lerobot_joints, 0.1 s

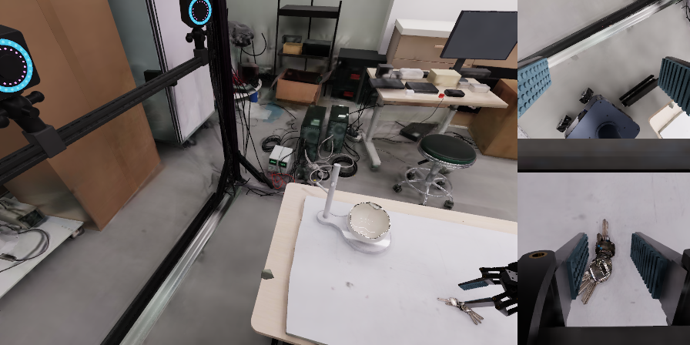R joints -37 -9 -77 143 68 -119, 378 -564 73, 15 55 -82, 96 -28 -1, 39. L joints -55 -3 -109 77 -125 119, 351 496 466, 30 -1 -95, 62 -76 20, 84. Torso joints 81. Base. Camera 105 1 753, 75 -1 -66, -2 -100 0
{"right_j1.pos": -37.5, "right_j2.pos": -9.2, "right_j3.pos": -77.3, "right_j4.pos": 143.1, "right_j5.pos": 68.1, "right_j6.pos": -118.6, "right_grip.pos": 46, "left_j1.pos": -54.5, "left_j2.pos": -2.6, "left_j3.pos": -108.5, "left_j4.pos": 77.2, "left_j5.pos": -125.3, "left_j6.pos": 118.9, "left_grip.pos": 100, "t1.pos": 80.9, "forward.pos": 0.0, "left.pos": 0.0, "turn_left.pos": 0.0}

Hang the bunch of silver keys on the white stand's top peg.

{"right_j1.pos": -40.0, "right_j2.pos": -8.3, "right_j3.pos": -77.4, "right_j4.pos": 144.8, "right_j5.pos": 65.4, "right_j6.pos": -119.8, "right_grip.pos": 50, "left_j1.pos": -54.5, "left_j2.pos": -2.6, "left_j3.pos": -108.5, "left_j4.pos": 77.2, "left_j5.pos": -125.3, "left_j6.pos": 118.9, "left_grip.pos": 100, "t1.pos": 80.9, "forward.pos": 0.0, "left.pos": 0.0, "turn_left.pos": 0.0}
